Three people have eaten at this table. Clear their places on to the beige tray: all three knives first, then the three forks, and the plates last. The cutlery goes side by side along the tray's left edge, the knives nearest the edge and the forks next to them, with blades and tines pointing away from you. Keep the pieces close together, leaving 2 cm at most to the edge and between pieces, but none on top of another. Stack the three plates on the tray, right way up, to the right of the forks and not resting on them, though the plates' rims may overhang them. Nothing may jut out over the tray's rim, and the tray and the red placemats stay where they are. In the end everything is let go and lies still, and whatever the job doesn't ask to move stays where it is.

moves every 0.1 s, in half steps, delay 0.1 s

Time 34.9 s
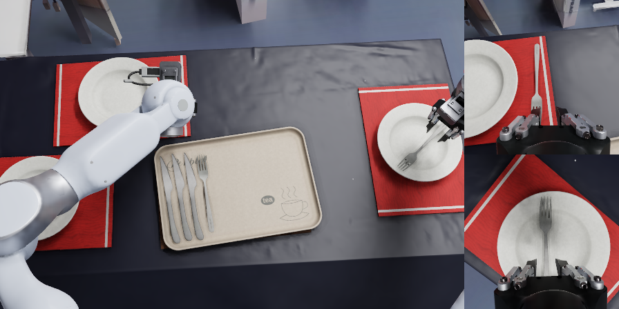C569 R624787372498600498431500573032e617663299 L471787393500591542600501500024e418693293

L465538578
L479540538e542500521
L486528514e527486513
L489508509
L494500503
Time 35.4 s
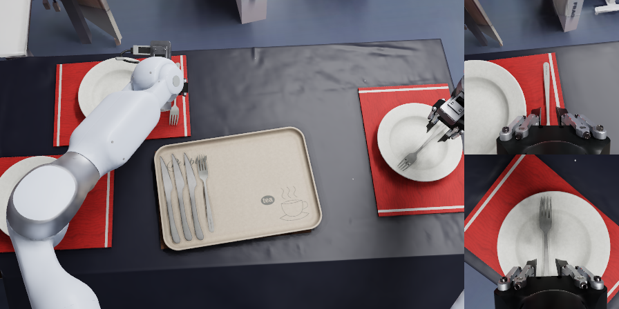C569 R624787372498600498431500573032e617663299 L466794406500591542600500499024e429694298

hold
hold
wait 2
L501514508
L502528518
L502540520
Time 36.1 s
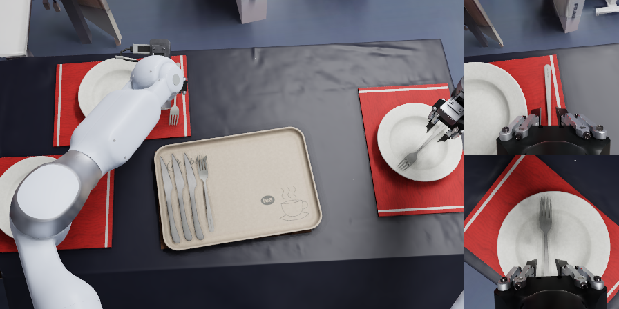C569 R624787372498600498431500573032e617663299 L466795408500590543600500499024e431695299

L498542520
L496536516e537510512
L495528511e531504510
L491514509
L493508507
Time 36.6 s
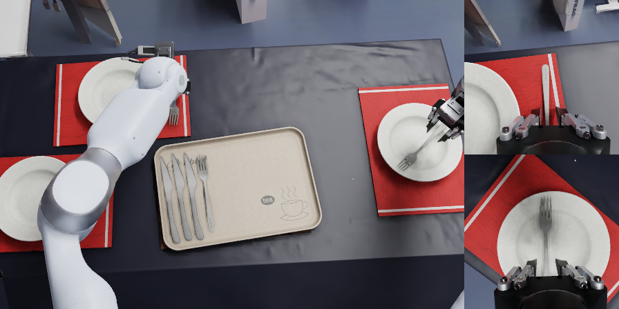C569 R624787372498600498431500573032e617663299 L467803412500591542600500499024e439699302

L498508502500500500475
L500504500500500500475
L500502500500500500485
L500502500500500500493
L500502500500500500493
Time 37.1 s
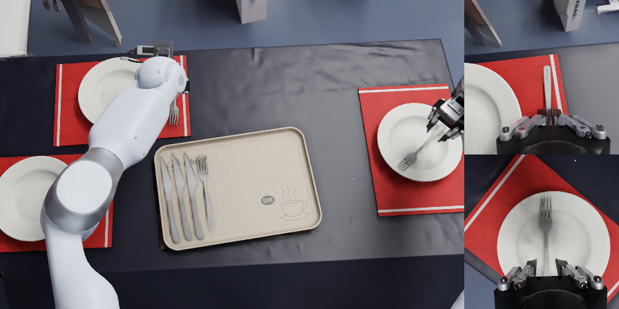C569 R624787372498600498431500573032e617663299 L466804413500590543600500500007e439699302

L500502500500500500493
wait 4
L500492498
L500480498498502500493
L508458483502522498493
L515438472508542499493
L519450442506558501493
L536466420504568500493e439414471
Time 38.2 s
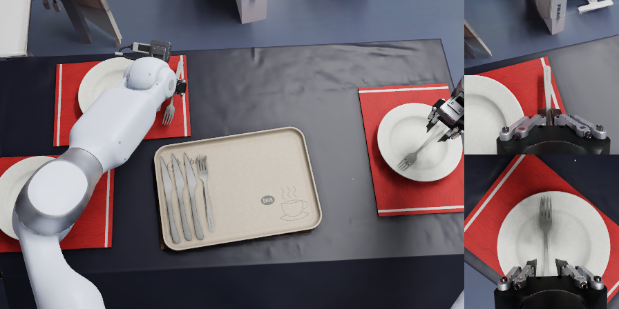C569 R624787372498600498431500573032e617663299 L468796409509589544598500479007e431691299

L537480406500570502493e459418475
L530484403499570506493
L529488409502570502493
L530490413502572500493
L526494416500572502493
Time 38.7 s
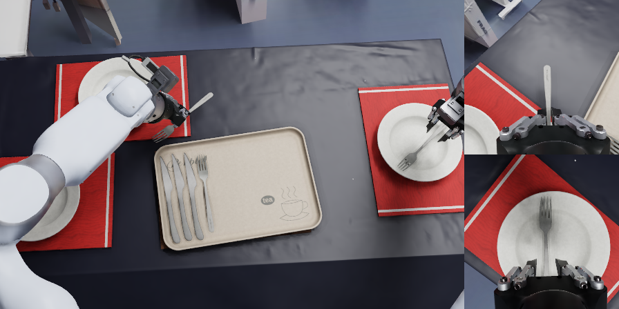C569 R624787372498600498431500573032e617663299 L478791386535588532564502423007e421676293

L527492421500574504493
L527494423499574506493
L527494425499574508493e519490508
L526496431499576512493e527496513
L532494435499576512493
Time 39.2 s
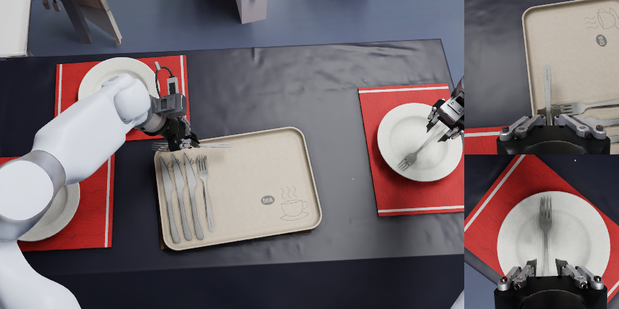C569 R624787372498600498431500573032e617663299 L484791366543590505506503400007e423671294

L535496440497574510493
L527498443497574512493
L522500448497576512493
L524502448497576512493e544524521
L521504456497576510493e536536518
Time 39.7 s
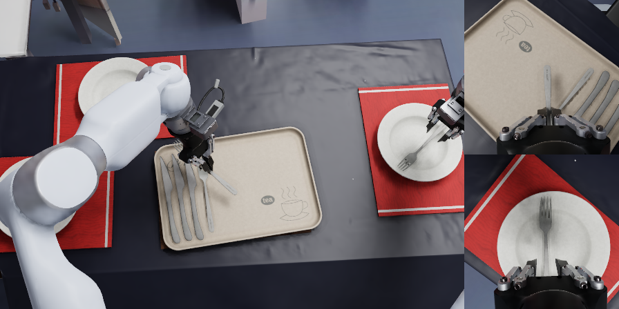C569 R624787372498600498431500573032e617663299 L491791347522594474433495426007e438670300

L531504455493576505493
L529508463495570507493
L520512468495564507493
L510512481497538506493e515536508
L507514493500514502493e492540503
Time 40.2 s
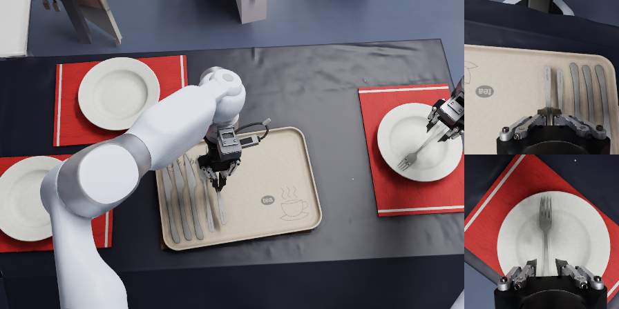C569 R624787372498600498431500573032e617663299 L496794337494593464403486480007e450676304

L508508497
L504500498
L502496502
L500496502
L500496502
L500496502
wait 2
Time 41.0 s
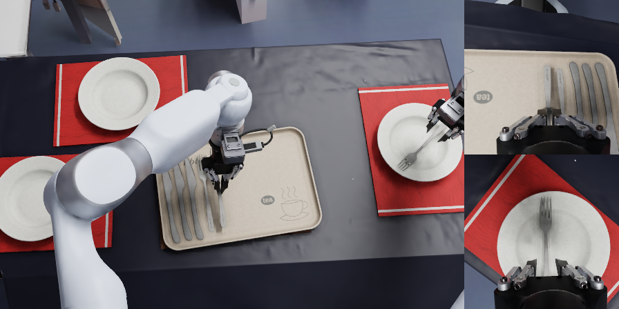C569 R624787372498600498431500573032e617663299 L496795337493593464402486483007e449681304

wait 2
R500514502 L500516500
R498528502502498498500 L498530502500498500493
R498534502 L500538502
R498532500 L500536502e498542502
R500522500e512522499 L500526500e494536499
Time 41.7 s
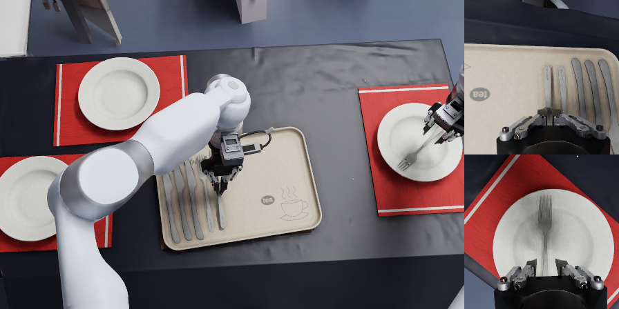C569 R624792372498600499430499572032e617665300 L496800337493593464402486483007e449684305

R502514500e515518496 L502516498
R500506502500502502468 L502504502500498500514
R502502500500500500468 L502500500500498500508
R502500502500500500480 L502500500500498500505
R500500500500500500494
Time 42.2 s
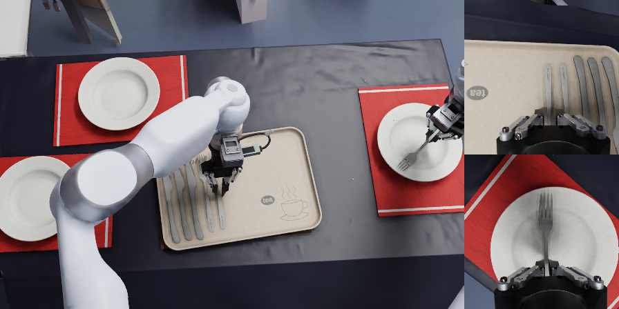C569 R624795372498600499430500572007e618668300 L496802337494593464403486482015e448688305

R500500500500500500494
R500500500500500500494
R500490500 L500490502
R500480500 L500480502
R476460495502518502494 L478470518516484488500
R453446486502534504494 L456468531531470477500
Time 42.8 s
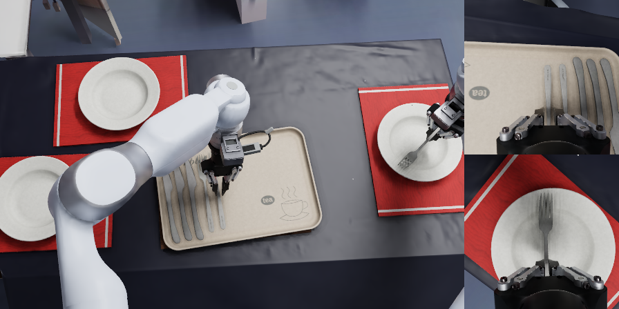C569 R623792372498600499432499574007e619666299 L496800338496594466403489479015e444686303

R422458479499544506494 L423472537541460473511
R403478472499550506494e511474479 L426480532544458469511e320490400
R391492467497550506494e508480485 L416484528546456471508e329514381
R385494468499550508494 L416486530546454469500
R389498467499548506494 L414490526546456471500
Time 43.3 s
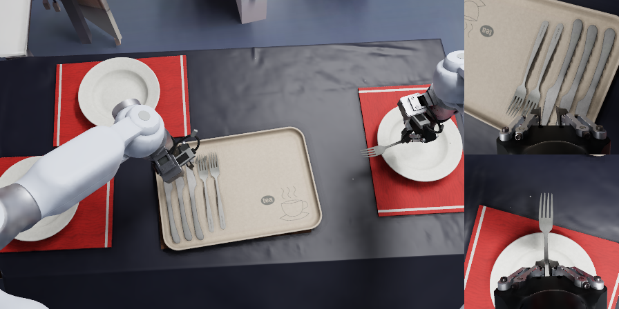C569 R602785367494600501471497596007e620658294 L475794352525596511420527447025e405681281

R389500467502548504494 L404492527545454473500
R389502469502548504494 L407496523545454473500
R387504467502548504494 L407500521545454475500
R393506469504546502494 L412504516543454477500
R395508466504544502494 L418506514541456477500e476554429
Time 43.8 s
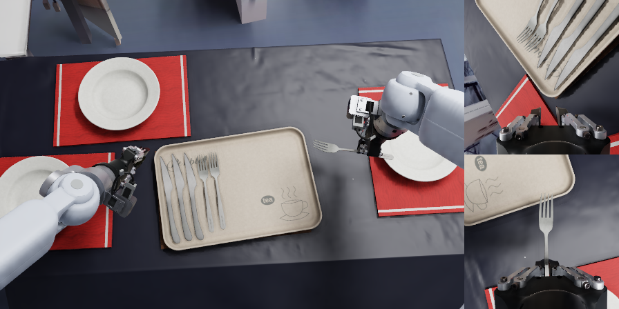C569 R575785360493599507520494598007e618656295 L450790362529572563457569442025e384689252

R409508469504538502494e465490520 L426508513539458478500e489554454
R421506473502534502494e434460527 L428510516537458480500
R436506478502530498494 L442514515532462482500
R440506481504530500494 L450516516528466483500
R430508476504530504494e457490519 L474516515515480490500
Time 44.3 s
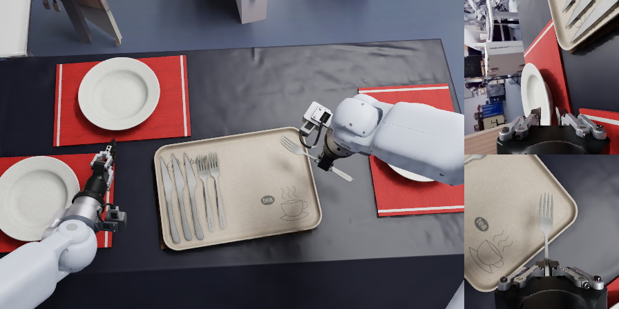C569 R554787354494599513553492584007e609653300 L432789368510539591493592461025e382701243

R424508475503532506494e443482521 L488514513506492497500
R424510477502534504494 L497502510
R426510477500534502494 L498504502
R414510476496534504494e416492526
R409512473490536503494e412500528
